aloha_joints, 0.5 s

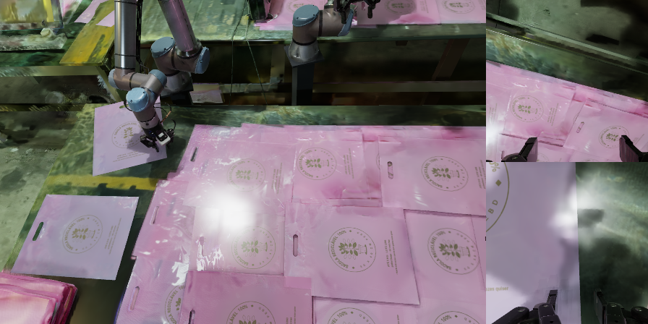R joints 59 -83 135 -141 -90 -30, 405 -419 25, -1 0 -100, 1 100 0, 44. L joints 72 -125 113 -103 -82 -15, 378 388 417, 46 0 -89, 1 100 0, 87. Camera 1353 -131 1162, -57 2 -82, 20 97 -11
[1.258, -2.187, 1.966, -1.796, -1.429, -0.260, 0.99, 1.028, -1.451, 2.349, -2.455, -1.577, -0.519, 0.50]

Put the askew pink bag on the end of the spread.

[1.258, -2.187, 1.966, -1.796, -1.429, -0.260, 0.99, 1.029, -1.433, 2.354, -2.478, -1.577, -0.518, 0.50]
